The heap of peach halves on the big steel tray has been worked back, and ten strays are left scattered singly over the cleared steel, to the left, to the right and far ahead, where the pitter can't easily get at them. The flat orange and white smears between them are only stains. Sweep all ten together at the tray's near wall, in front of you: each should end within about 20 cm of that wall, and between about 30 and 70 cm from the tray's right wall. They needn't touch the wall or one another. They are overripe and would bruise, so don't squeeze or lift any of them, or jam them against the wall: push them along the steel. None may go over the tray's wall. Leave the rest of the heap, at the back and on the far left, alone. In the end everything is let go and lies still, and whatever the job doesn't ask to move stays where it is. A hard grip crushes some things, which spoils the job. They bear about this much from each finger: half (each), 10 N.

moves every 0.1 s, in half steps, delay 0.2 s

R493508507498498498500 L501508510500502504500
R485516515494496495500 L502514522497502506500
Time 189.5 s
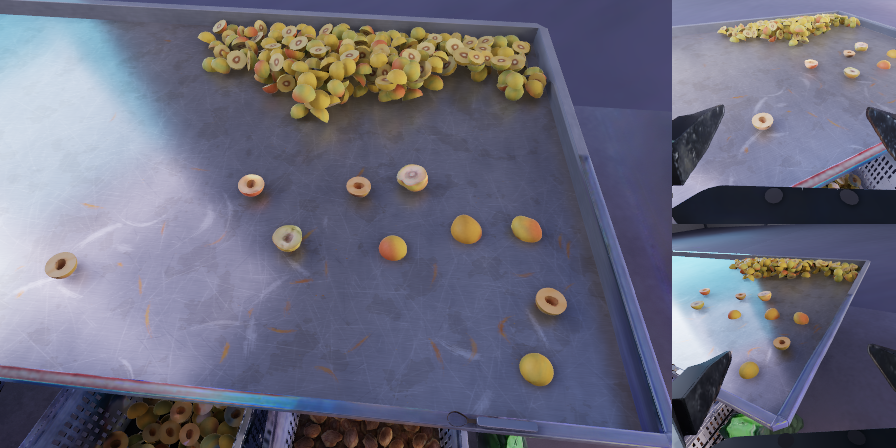C552 R633623284462528588592501539102e600638163 L349624314554528580583498445101e359636188

R467534531489490489492e515454493 L506530545495506512492e476456518
R454546544485484485492e520438498 L508542561494510518492e469444529
R437572556478478478483 L512566583489514527485
R426582568474474474487 L513578600489518533489
R417588573471468469479 L516582608487524537482
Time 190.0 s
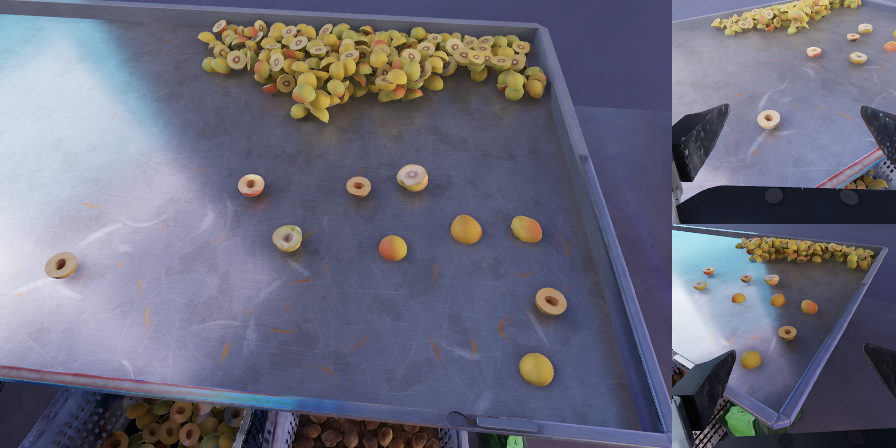C552 R627630291458538583589496546094e604630164 L350630325554536576580507440094e354628195

R417590573471464465486e559430576 L512584608486526541487
R419594571469458461477e564428596 L510586607486532545480
R422598567466456457483 L510588605484536547486
R424594563466450451472 L509590599479542552477
R428594560465446447480 L507592597479548558483
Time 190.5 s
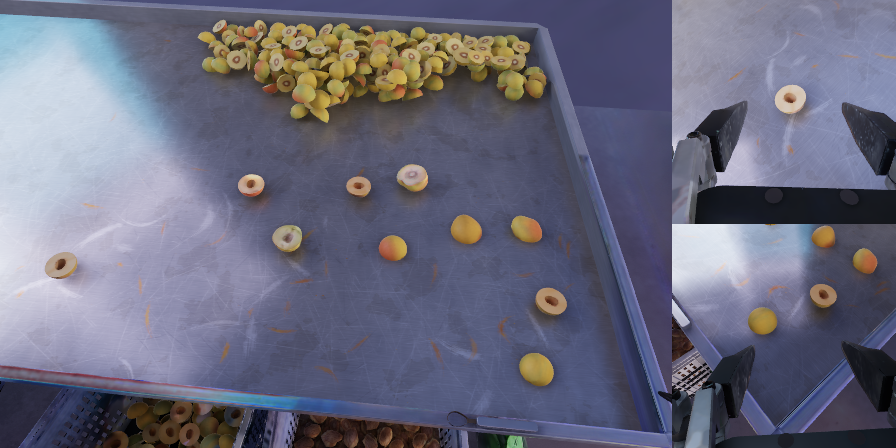C552 R608653309455571555568487573065e617616183 L354650352552563557556526421068e346615225

R441586549465444447477 L508586585476552560475
R452576540467446449486 L504582571474554560483
R470560525472454455491 L499570554477552556485
R478548516475462462500 L498566542477552556492
R491532507484476474500 L494552524478544548495
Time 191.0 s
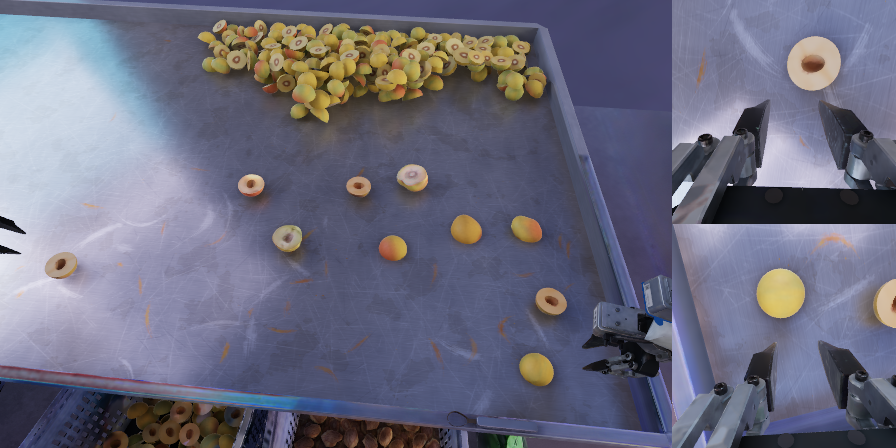C552 R594675321481597513520491597033e624607222 L357670374528593522498524403036e355602268

R496518504490484483500 L501540516480536538500
R502508500495492491500 L493526505487522527500
L496520500490514517500e528480525
L496510498495508508500e515480511
Re498486500 L492502497497502506500
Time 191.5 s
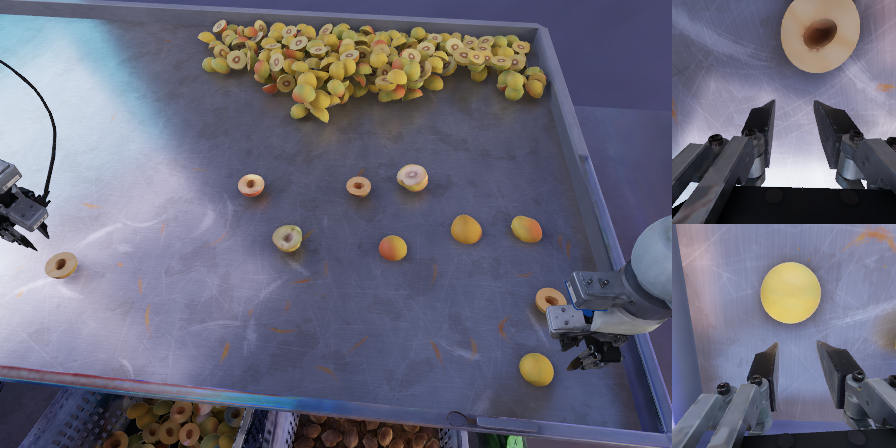C552 R592681323497600500503500600031e622602237 L358681379498600503461502408029e369599288

Re498486500 L494500497
hold
hold
hold
hold
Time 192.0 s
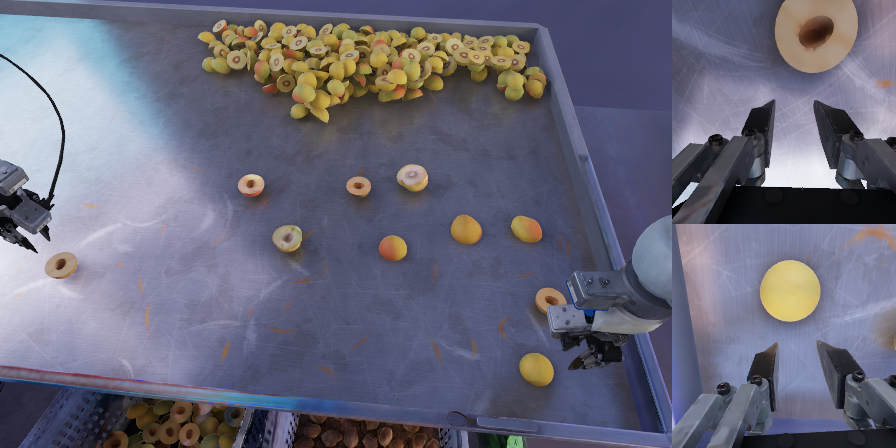C552 R592681323497600500502500600031e622600237 L357681379495600502459500409029e371597289

hold
hold
hold
hold
L497500490
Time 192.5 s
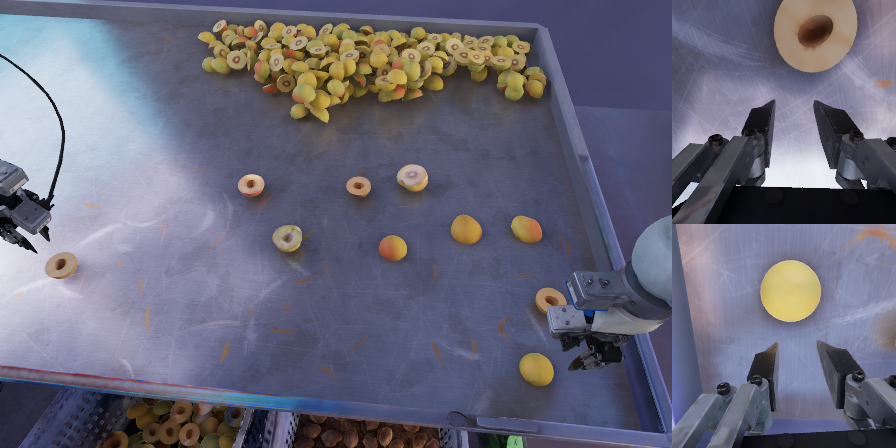C552 R592681323497600500502500600031e622600237 L357681379495600501459499409029e371597289

L496502478
L496520478500496500500
L499540486500494500500
L511540489e498492496
L519532486e498484496
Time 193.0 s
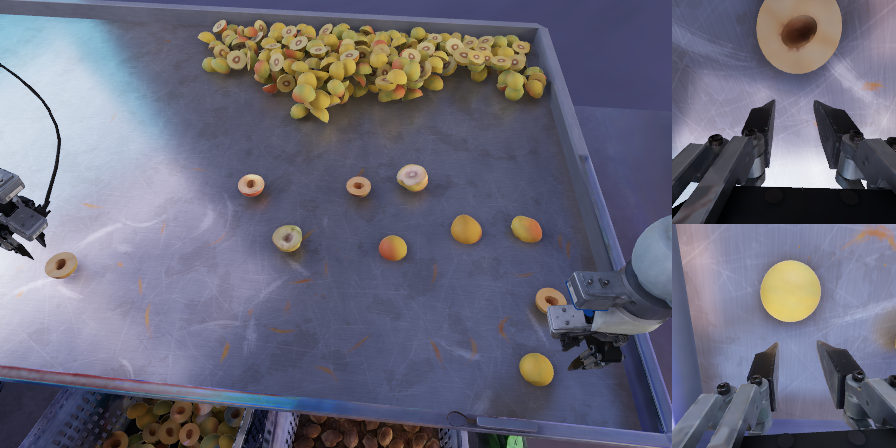C552 R592681323497600500502500600031e622600237 L356683376495600502462500408029e368596286

L534512483
L550504480500500498500
L573500473
L590500464498502496500
L610500460498504496500e494470481
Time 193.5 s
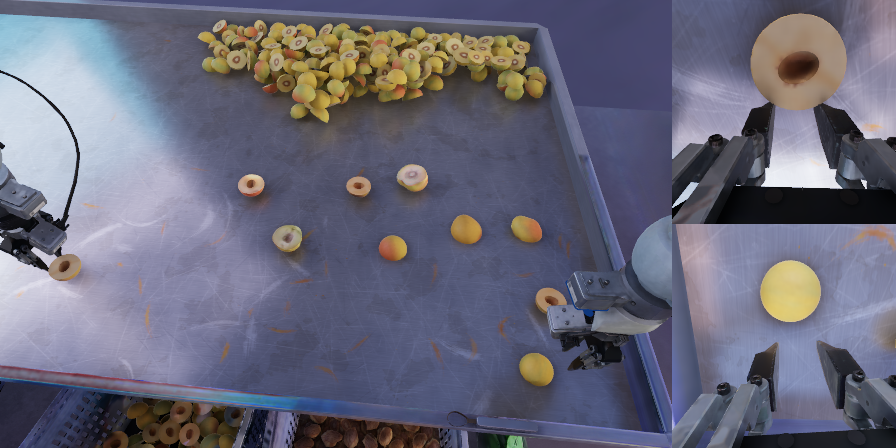C552 R592681323497600500502500600031e622600237 L364689372495600501464499407029e366594283

L615498454e497466486
L613498452498504498500
L617500452498504496500
L615502452
L617500452498504496500
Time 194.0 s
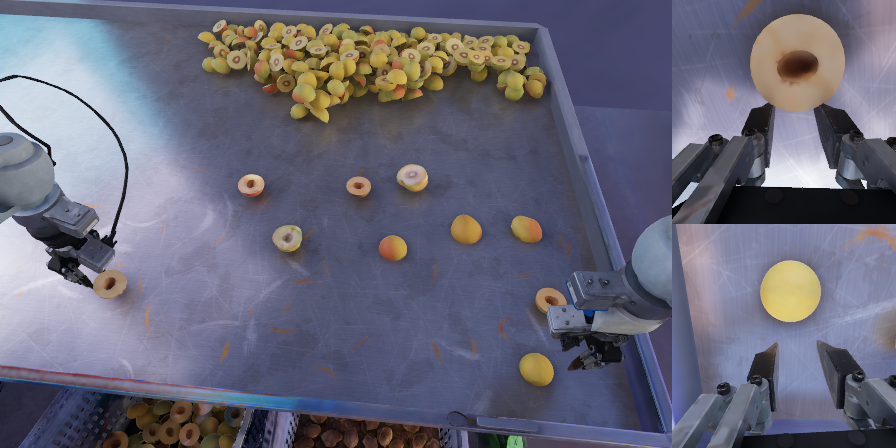C552 R592681323497600500502500600031e622600237 L387688363497600501464500407029e364589279

L619498455498504496500e519472514
L618498457e524470518
L611498454498504498500
L611500450
L615500454
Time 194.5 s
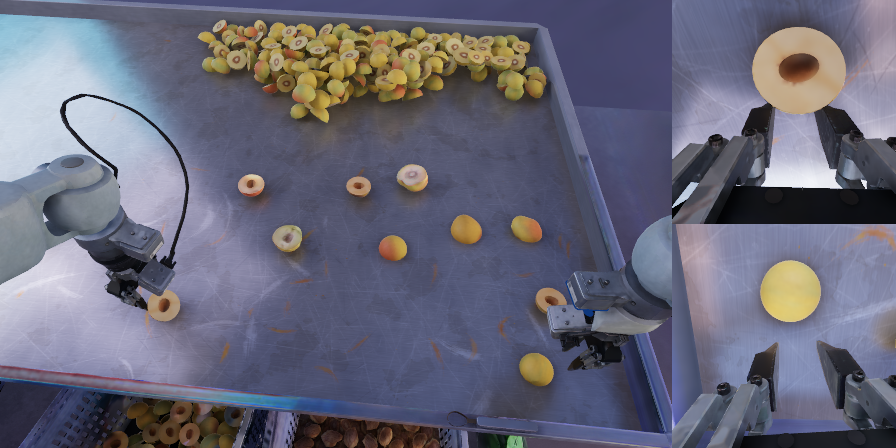C552 R592681323497600500502500600031e622600237 L417688351499600500464499407029e368584282

L617502452498504496500
L600502457
L586500464e538480528
L561500473e532480519
L538500483
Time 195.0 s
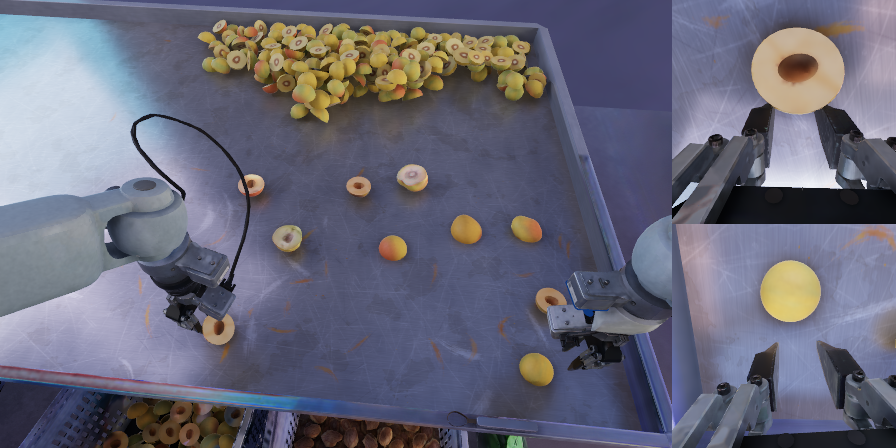C552 R592681323497600500502500600031e622600237 L443688340502600499463499407029e375582288

L517500493
L508500497
L504500498
hold
hold
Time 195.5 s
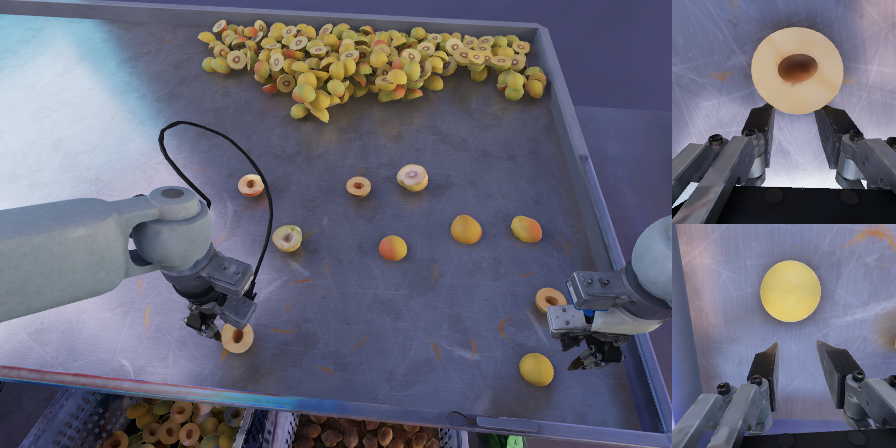C552 R592681323497600500502500600031e622600237 L450688338501600499463499407029e379579290

hold
R502510498 L494494503
R504522496 L481488508
R507534491498502500500 L473462512497490490500
R509542489 L468442515493478483500
R491532491500502502500e498486500 L481430536495458469500e448502449
R474520494e497480506 L497428552494442457500e447516447
R460506496500500502500 L509462575498432456500
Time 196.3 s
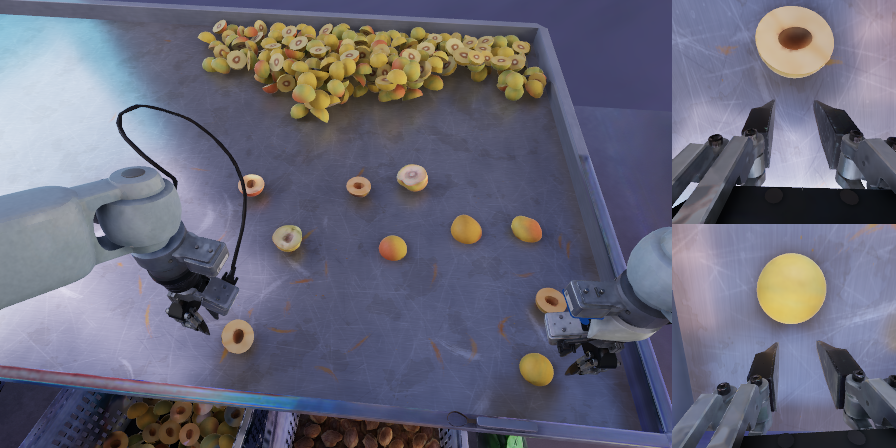C552 R593687322496600500503500600031e622601237 L446681339512599495473499404029e373580285

R448502499500500504500 L526494587504430458500
R426500501499500508500 L532512569505438468500
R407500502499498510500 L527512559504444474500e483526488
R395500502499498510500e485476537 L530508547506452482500e494508495
R389500502501498510500e482472541 L520512542505456490500
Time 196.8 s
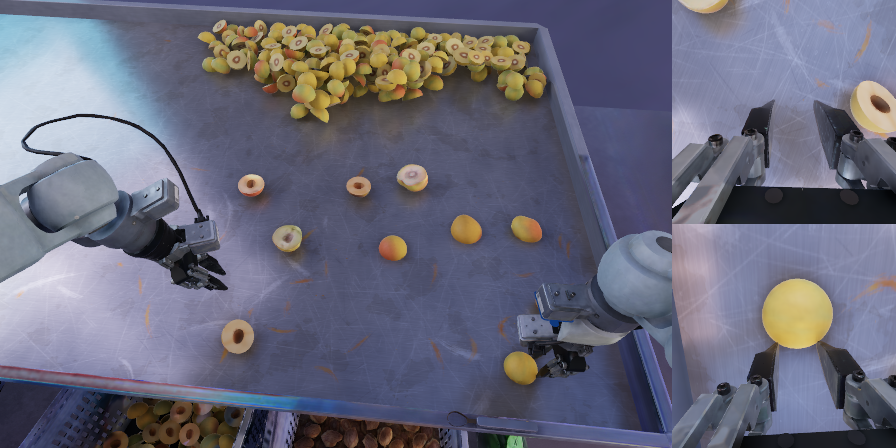C552 R579688322492600500505500600031e621598241 L452674357544589514530500405029e363589277

R392500500501498508500 L523510536505460492500
R392502498499500510500 L523508536505462492500
R386502500499498512500 L525508534504462496500
R386502500499498512500 L527508535502462498500e533474533
R388502500499498512500e471490552 L531506537500462500500e548458545
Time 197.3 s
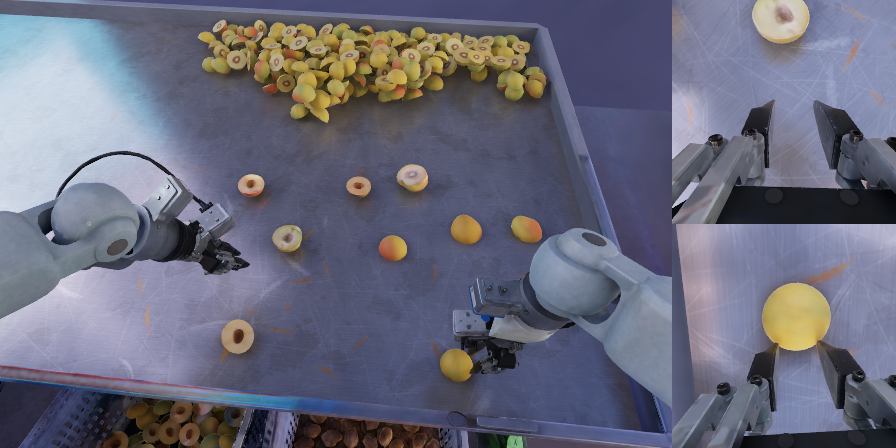C552 R555688324483599501505500600031e617594250 L457676368543583535563500422029e363592278

R388502500501498512500e467486553 L520506544500460504500
R392504500501498510500 L523506552498454504500
R392504500499498510500 L531508559496452504500
R404504497499498508500 L542506572489446505500e625466580
R418502499499500508500e464484543 L543506584483438507500e649476584
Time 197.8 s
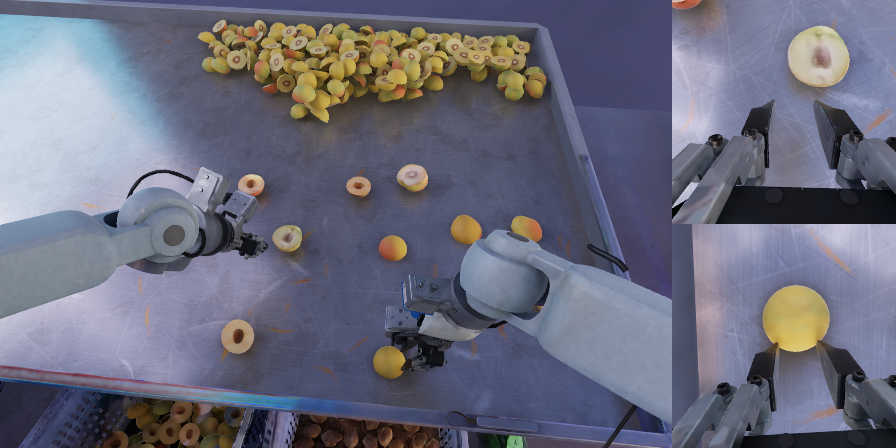C552 R526688325472596502505499600031e610593263 L463678378527584548588499452029e375587289

R444500499499500506500e469472529 L531500583485448507500
R470502501 L524500572488460503500
R488502503 L511500551492474501500
R496502500 L509498535496484500500e526544520
Re492472499 L498498518500492500500e499540510
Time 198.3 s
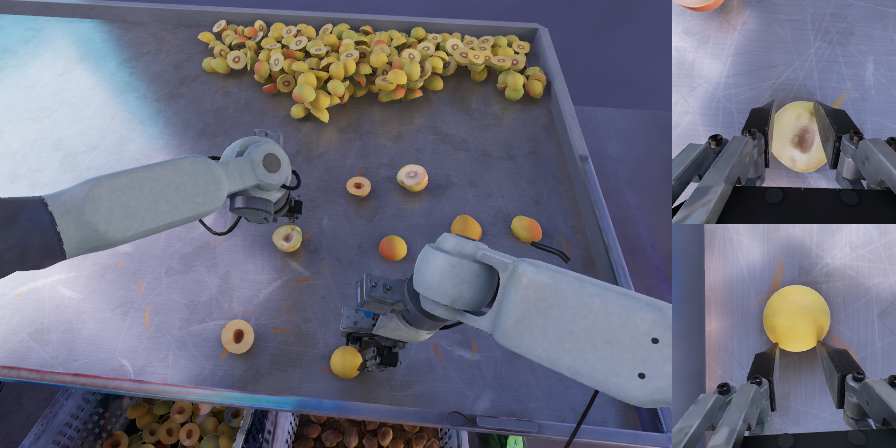C552 R507688325467594501504500600031e602591272 L474680395502591542600500497029e405584307

Re492472499 L506502505
R506500501
hold
hold
hold
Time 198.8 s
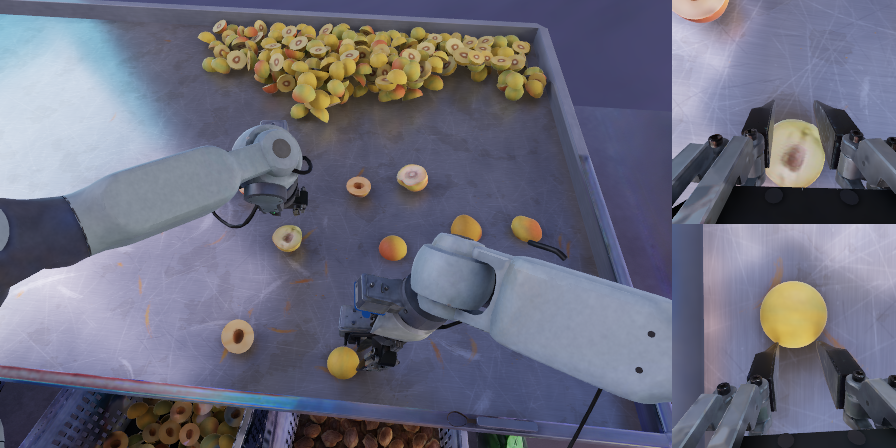C552 R507688325467594502504500600031e601588273 L474680398500591541600500502029e408589309

hold
hold
hold
hold
hold
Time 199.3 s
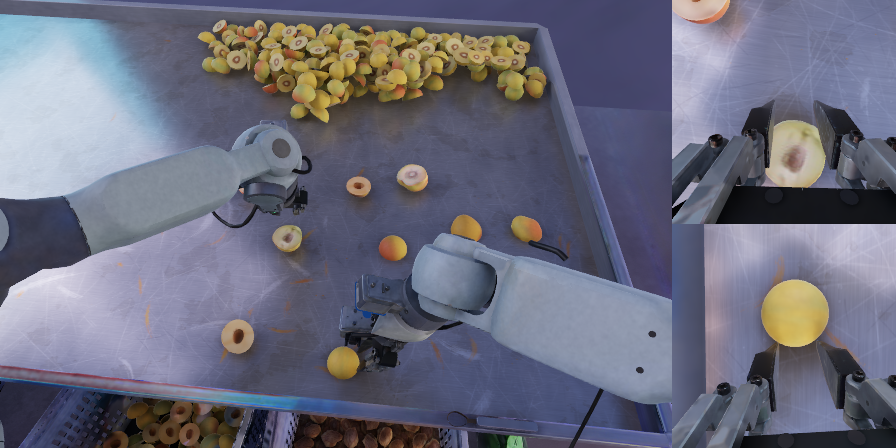C552 R507688325467594501504500600031e601587272 L474680398500591541600500502029e408590310

R510494501 L499510506
R522488500 L499520510
R534458501500498500500 L501534514e501544510
R538432499500496498500e499426464 L503542516e503554510
R573434519503494492500e494418461 L504540498
R611454534503490484500 L503528484
R634482546501490484500 L507512467
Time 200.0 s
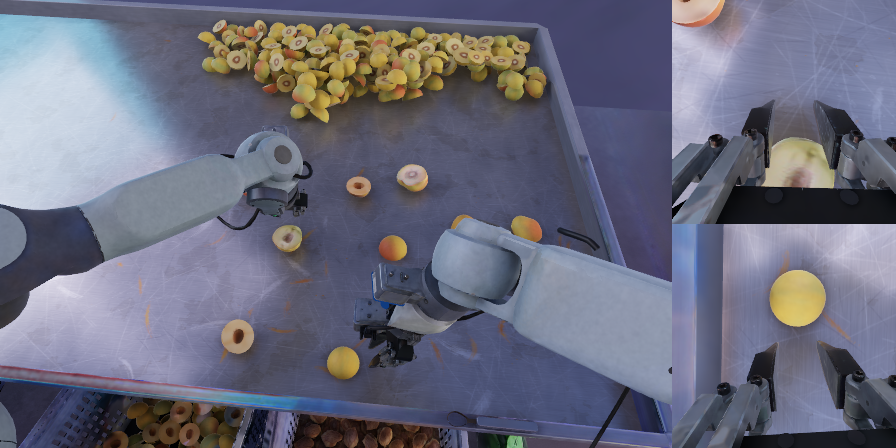C552 R514679324467594500501501600031e602580268 L474686401499591541600500502029e408596311

R636498551501490484500 L504506454e468518493
R640508551501490484500 L506502434e457522488
R638506551501488484500 L511502421
R640506551502488482500 L513502399
R640506551502490482500 L510502386
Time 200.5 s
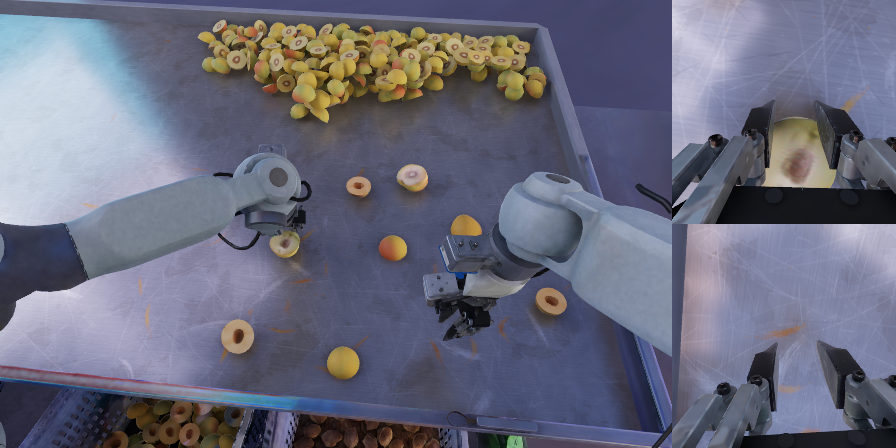C552 R546677335481598498487500599031e603573263 L473688391499591542600500503029e402600309

R638508547501488484500 L511500380e454510480
R638510547503488484500 L511500379e459512482
R638510547503490484500 L513502379
R635510542503490484500e490506519 L511504380
R617508537503494488500e488506519 L507502396
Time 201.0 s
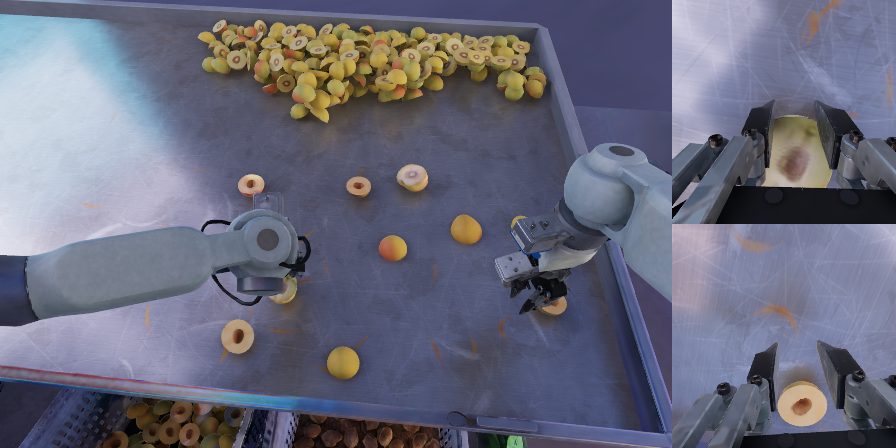C552 R579678347496600499474500597031e602575264 L474688365499591542600500504029e392601305

R602506531503496490500 L506500412
R570506522501498494500 L503500440
R547506514500498496500 L504502458
R522504506 L502502480
R510502501 L501502490e500488498
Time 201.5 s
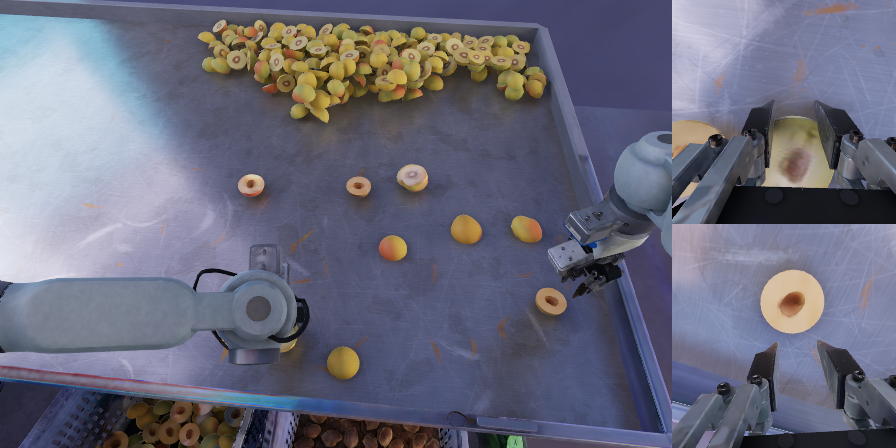C552 R603679354504600502468500595031e601577268 L475688345500591541600499502029e388601303

Le500488498
hold
hold
hold
hold
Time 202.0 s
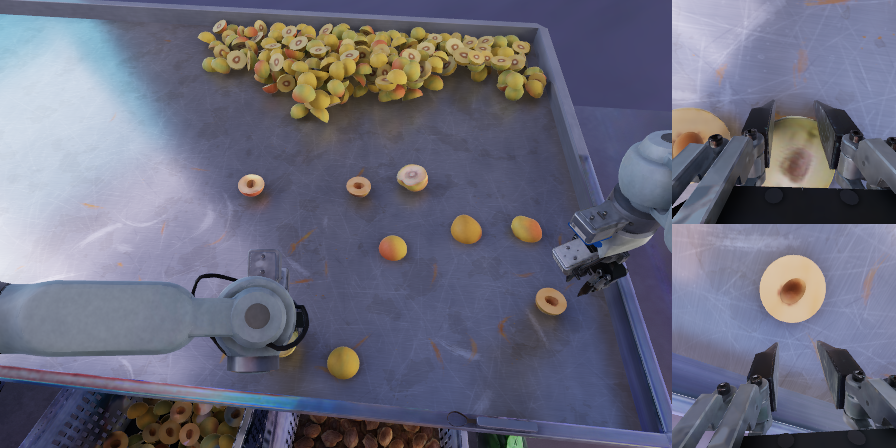C552 R605680355504600502468500595031e600578269 L475688343500591541600500502029e388599302

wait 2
R502510500 L499496510
R504522500 L500490520
R506536497500502500500 L499462534
R508542497 L500438542506500499500
R493534491 L491434577514498499500
R475522488 L477450602516496499500
R455508484 L467476623518494500500
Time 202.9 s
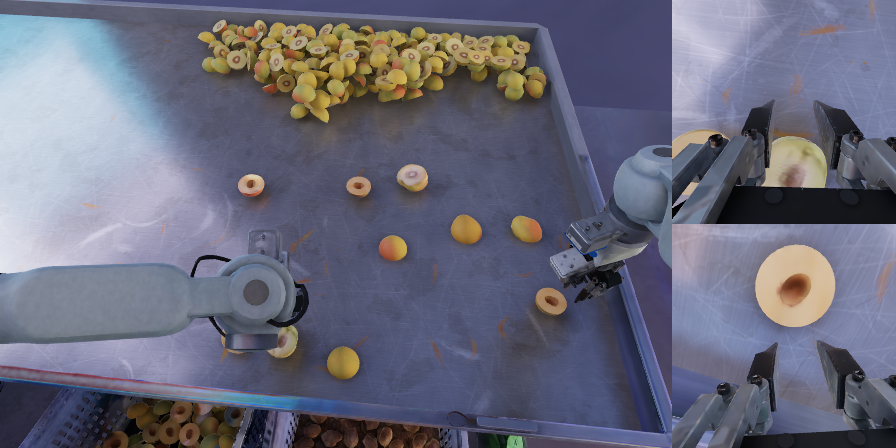C552 R606686355505600502468500595031e601580269 L475681349500591543600500501029e388597302

R446500481e495478493 L460494631518494500500e498498498
R424496475500500502500e493474493 L456508629514494501500e504504502
R406496469498500504500 L452508630514494501500
R393498464 L456508633510494501500
R387498466500496504500 L452512630508494501500
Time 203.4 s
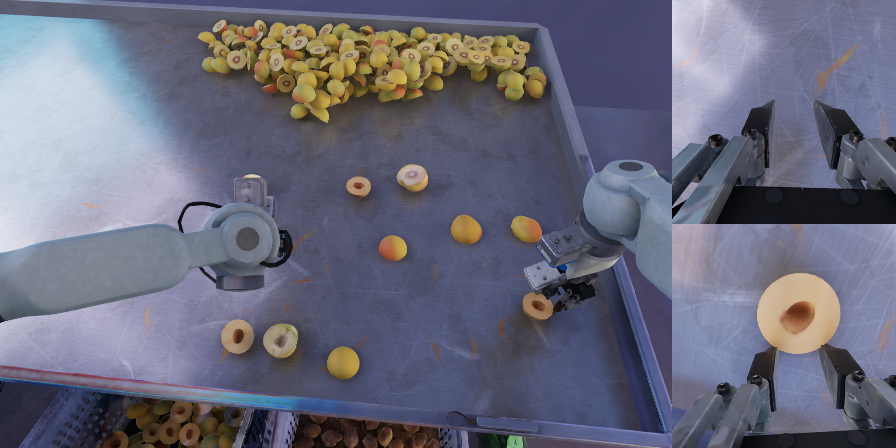C552 R595688351504600502470500595031e601577268 L469677376499584554600499503029e388595302

R383496463 L454508634506494501500
R385496461498498504500 L450510632504492500500
R385496461 L452506630502492500500
R387498464 L450506626500494502500
R385498461500496504500e485498515 L456504606500494502500
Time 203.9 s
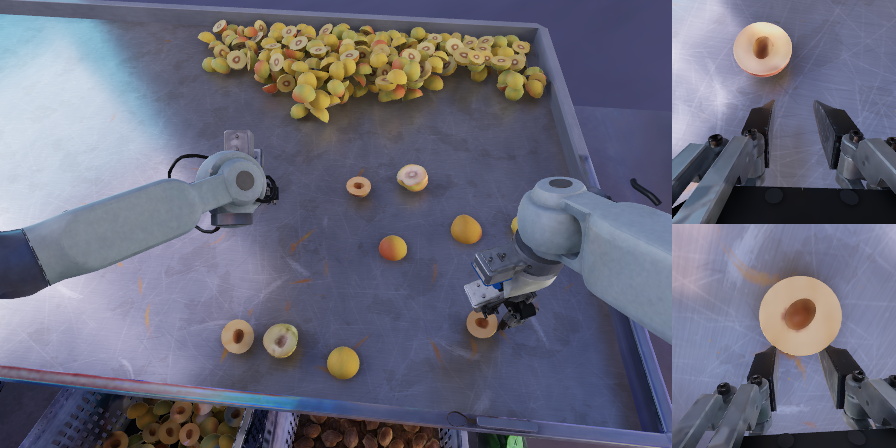C552 R566688342501600500470500595031e598572268 L460679411498580560600499505029e396599306

R387498462e486502517 L458504587500494500500
R385500461498498504500 L471502558
R385500461498498504500 L475502536e533494509
R403500465 L486502517e522488506
R419500468 L489496509
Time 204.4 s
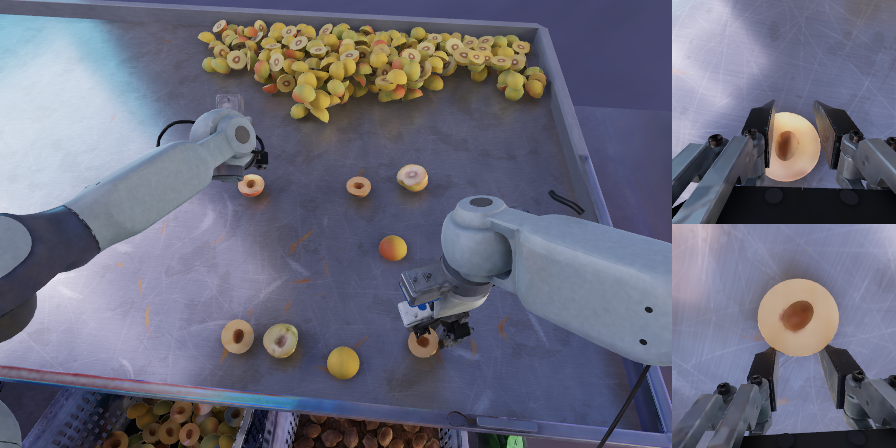C552 R539688333499600500470500595031e592571273 L453680431497581559600498507029e408602311

R442500479500498502500 L493494505
R459500484 L498496504
R483500492 L498498502
R492500495e490490503 L498498502e508492501
Re492490499 Le508492501
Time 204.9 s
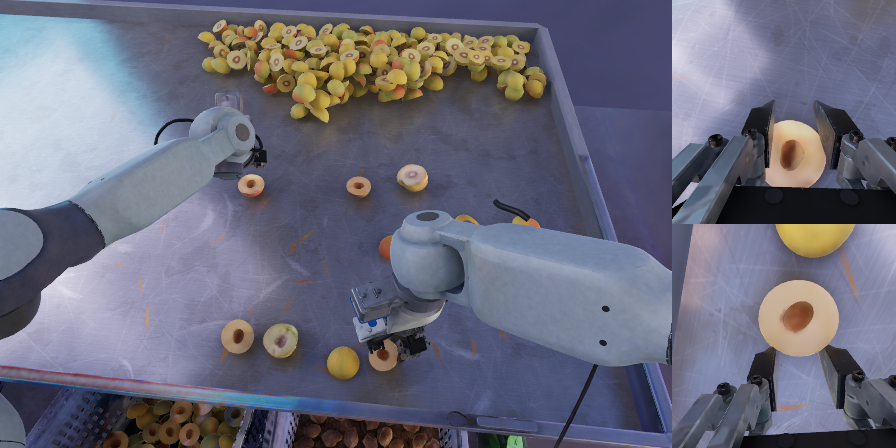C552 R524688328498600500469500595031e587570277 L452681433496581559600499507029e410600312

L498496502
hold
hold
hold
hold
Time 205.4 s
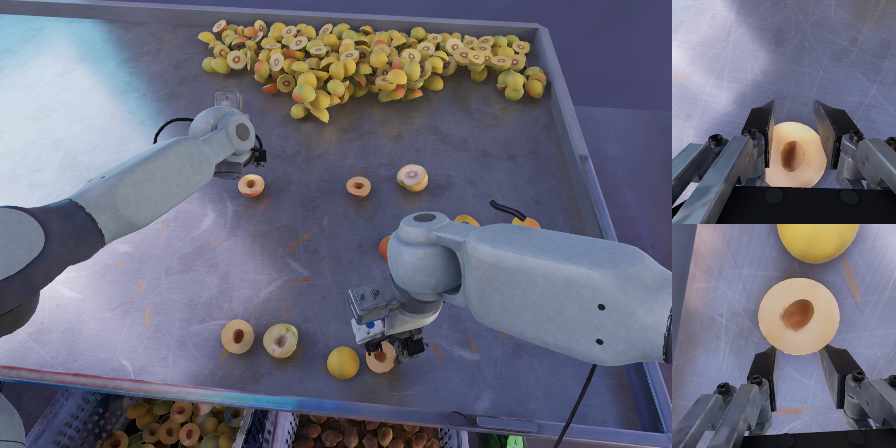C552 R523688328497600499469500595031e586569278 L452680433496580559600499507029e410600312

hold
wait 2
R510496503
R520490506
R531462511500498500500
R535438513500494498500
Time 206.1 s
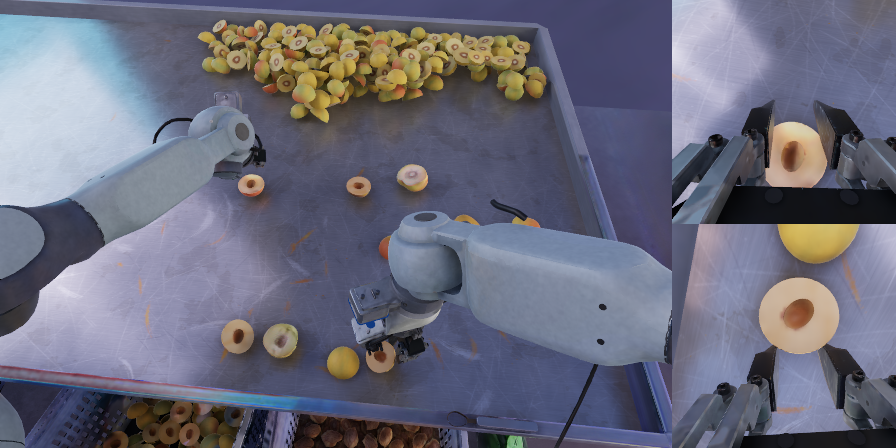C552 R524687328497600499468500595031e586568277 L452680433496580559600499507029e410599312

R531438557505484494500e481468492
R526450591505476490500
R521478622507472487500
R512500636509470487500
R508516635507468489500
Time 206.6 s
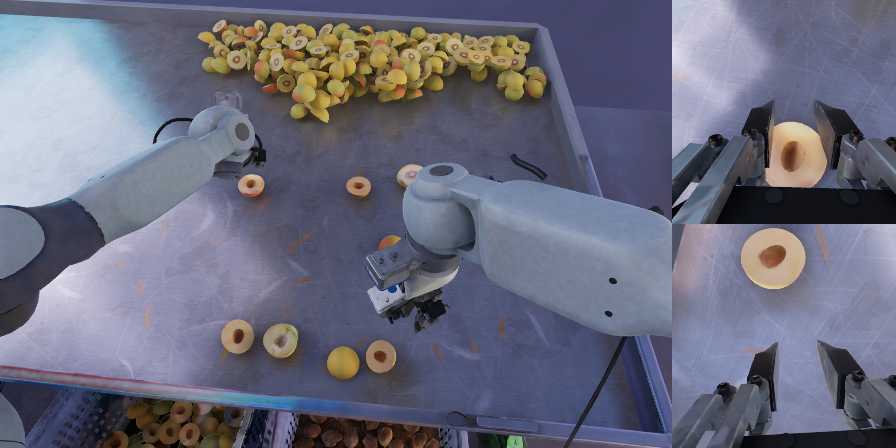C552 R530676340502600501454500589031e582564277 L452680433496580559600499507029e410599312

R508514637507468489500
R510512635509470489500
R510512631511472491500
R510512611509480493500e456564544
R510510593507486495500e462566537
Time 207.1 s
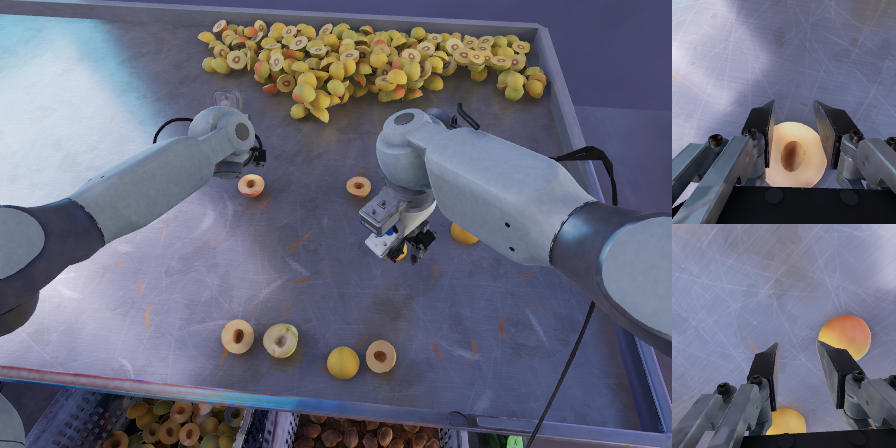C552 R531678370510599509431501572031e566571290 L452680433496580559600499507029e410599312

R502508562502492498500
R504506541502496500500
R504502520
R503502508
hold
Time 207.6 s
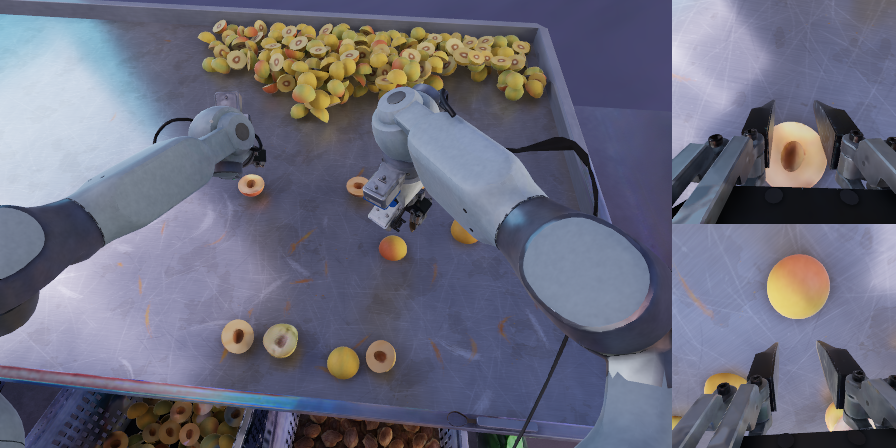C552 R533680389513598515422500562031e557583298 L452680433496580559600499507029e410599312

hold
hold
R502512502
R505524507
R507538509
R511544511
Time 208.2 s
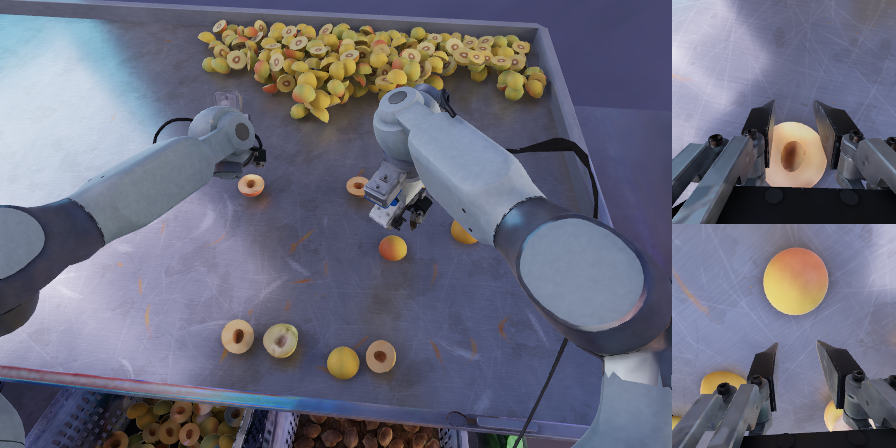C552 R533681391512598516422500562031e556585299 L452680433496580559600499507029e410599312

R500536498
R491526487e514518501
R478512472e522506496
R467506461496500504500
R455500444
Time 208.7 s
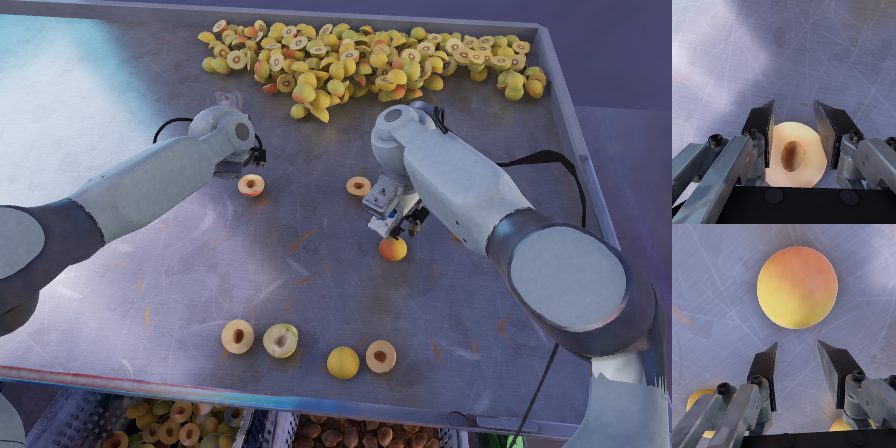C552 R533688391513598516422500563031e556589300 L452680433496580559600499507029e410599312

R450496435498498502500
R437498418496498504500
R426498409496498504500
R424498405496498504500e519484490
R424498405494496503500e515490491
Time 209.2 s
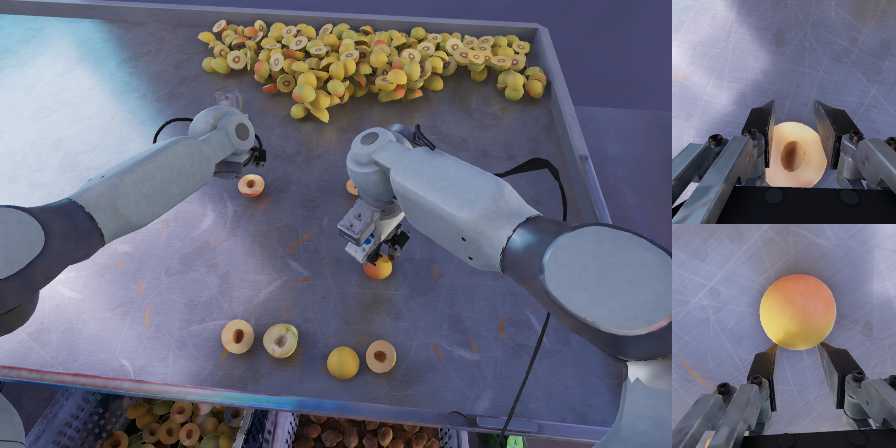C552 R521689376511598514422500563031e561584297 L452680433496580559600499507029e410599312

R435498416494498503500
R442498426
R463498448
R473500463498498502500
R489498485
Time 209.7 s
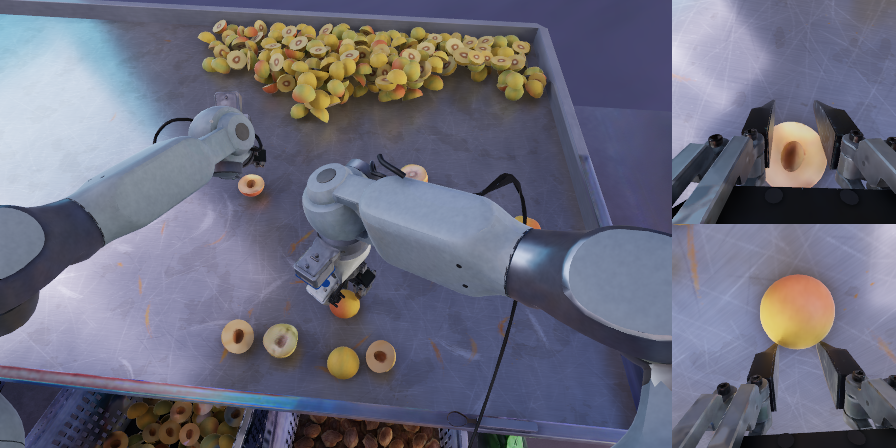C552 R505689356509599510422500563031e563581295 L452680433496580559600499507029e410599312

R496498496
hold
hold
R507492509 L499508508
R514486517 L499518514502500500500
R522460526502498498500 L496532522506500503500
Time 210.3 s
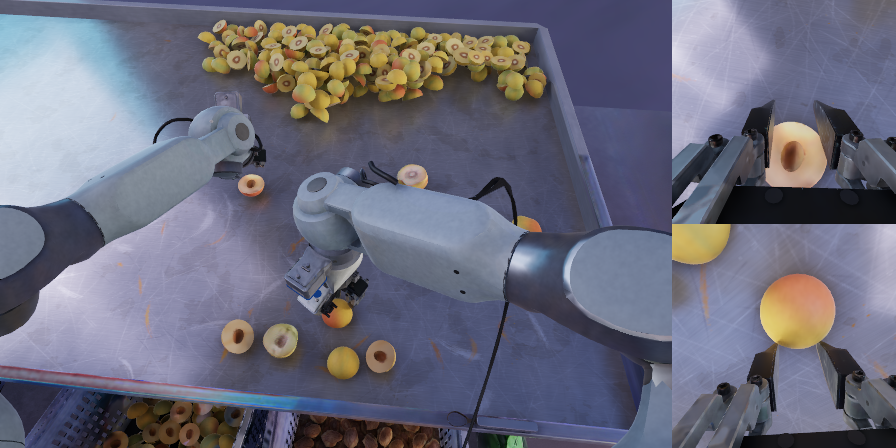C552 R503689353508599510422500562031e563580295 L452680433496580559600499507029e410599312

R523436530 L496542526510500503500
R552434551507496495500 L497540516508500501500
R580448568511494493500 L496538504
R606478576513492491500 L497520484494500501500e502496500
R611500578513492491500 L499508466488500501500e496482498
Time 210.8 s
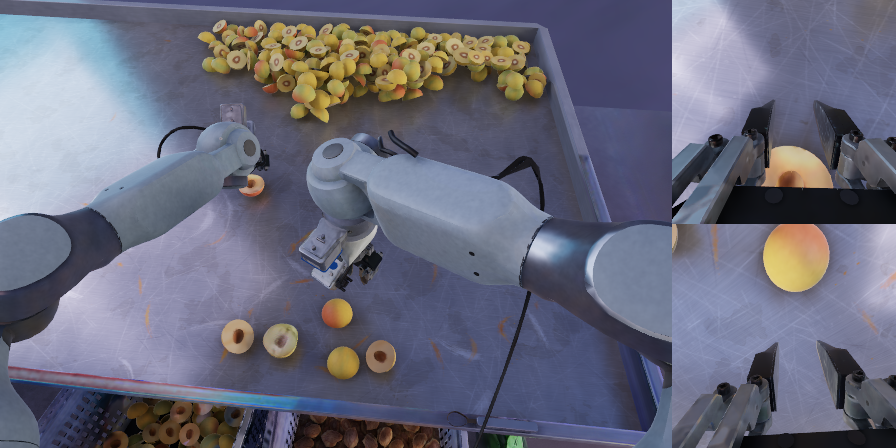C552 R511678361510599513419500559031e565576293 L452687438496577564600499507029e413604313

R616512575513492491500 L505496450484500501500
R616514575513490491500 L503496442484500499500
R618512575513490491500 L507498422482500498500
R618512575513492493500 L511498403480502498500
R616514573511492493500 L516498391482504498500
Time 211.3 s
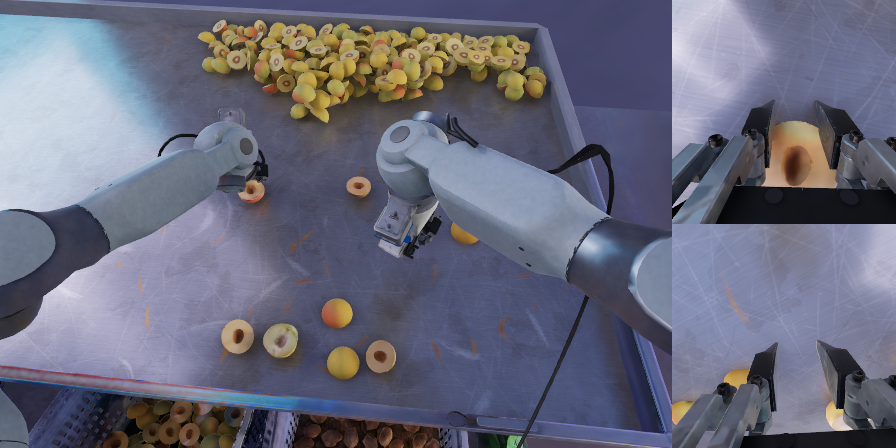C552 R538677381515595527414500550031e573578290 L452688427496584555600499508029e409600311

R614514571511494493500 L516498387484504499500
R597512561509496495500 L517498385488502499500
R584510550506496497500 L519498385492502499500
R557506535 L519500381494504499500e438510470
R542506522502500498500 L517500381496504500500e438518470
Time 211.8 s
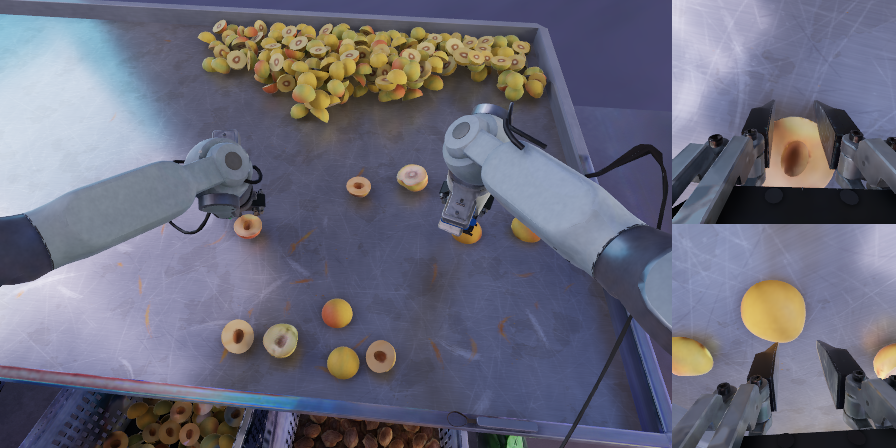C552 R563679399517591537410500543031e578583290 L453688401497590543600499509029e396594306

R519504510 L521502381
R506504501 L521502381
L515500397
L512500413e468518481
L508500438e477522488
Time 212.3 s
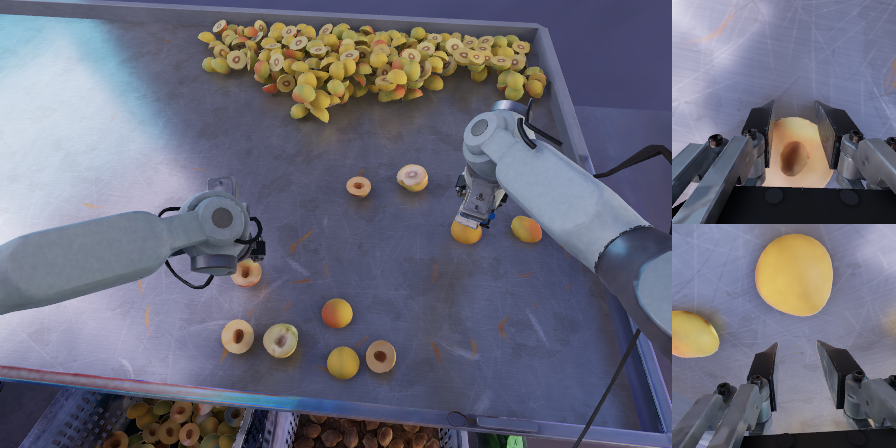C552 R570680403518590539410500543031e578585291 L456688374497591542600499509029e384595299

L510502457
L504500480
L501500492
hold
hold
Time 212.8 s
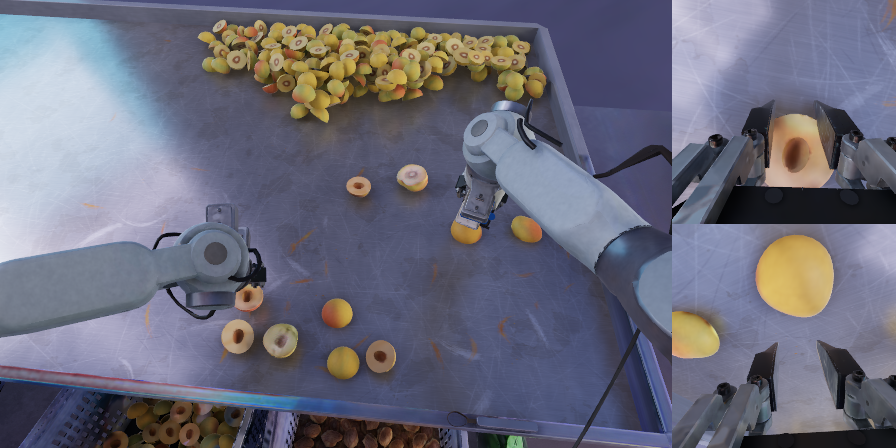C552 R570680403518591539410500543031e578586291 L458688363497591542600499508029e379597296

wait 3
R503504508 L499494510
R507508517 L498488522
R512522525 L499456538502504500500
R513534529 L502426546508506501500
R512540521 L537432576518512500500
R509536515 L570458595522520500500
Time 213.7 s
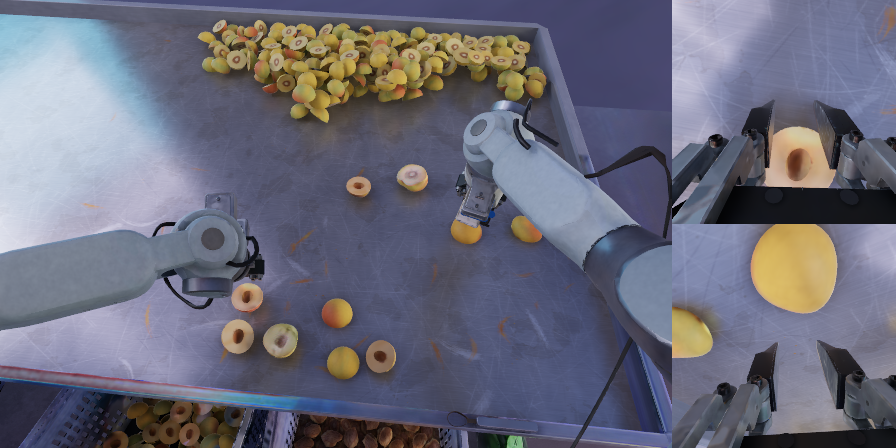C552 R571682405518591539409500542031e576588292 L457686365497592540600500506029e380597296

R499520494498502500500 L593488601522524498500e558520541
R488508475496500502500 L593504605524524496500e558528541
R479500462494500503500 L597514601525526494500
R480494460494500503500 L595514601526526496500
R471494449493500505500 L591518601526526496500
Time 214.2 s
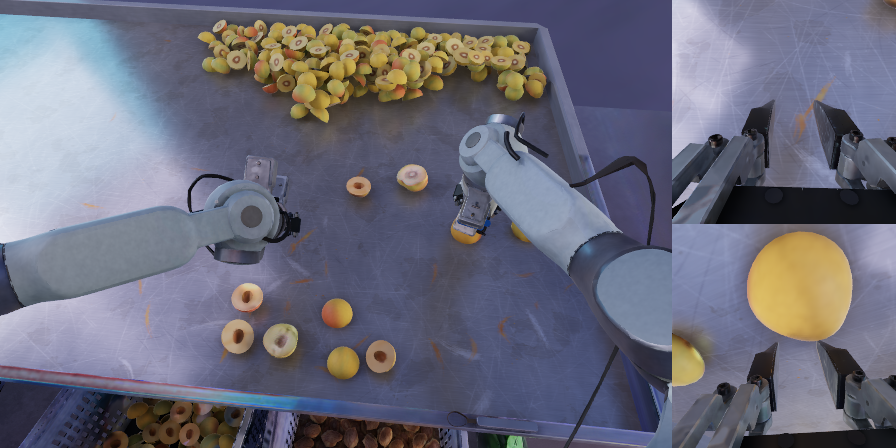C552 R571690404518592536410501543031e575592294 L477676390510580559599499485029e392598304

R466496437491500505500 L591518601525526494500
R457494418489498505500 L587518602523524492500
R448494407487498507500 L585514604521522492500
R445494401489498507500 L570514591517516493500
R445494399489498505500 L555510581514510495500
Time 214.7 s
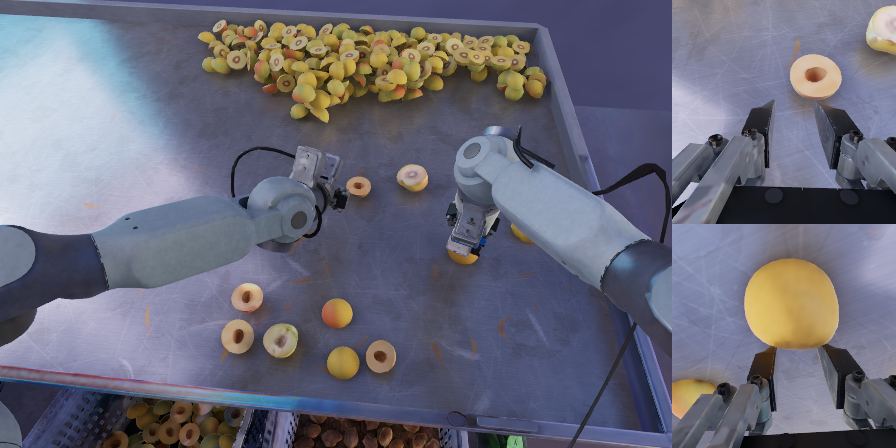C552 R564689388514595528410501543031e582586288 L504678415531564570592499460029e408605311

R445496397491498505500 L535508557510506497500
R445496399494498503500 L520506540506504499500
R447496395494498503500 L504502522
R445496395496498504500 L499500510
R447496397
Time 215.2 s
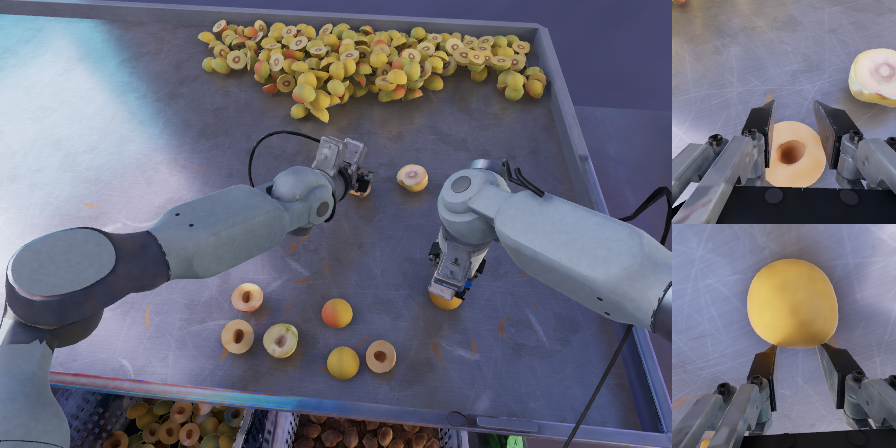C552 R551689363510597521410500543031e590579280 L515680429540556573588499452029e422611315

R447498395496498502500
R452498407
R461496422
R473496447e513502489
R481496464e511506493
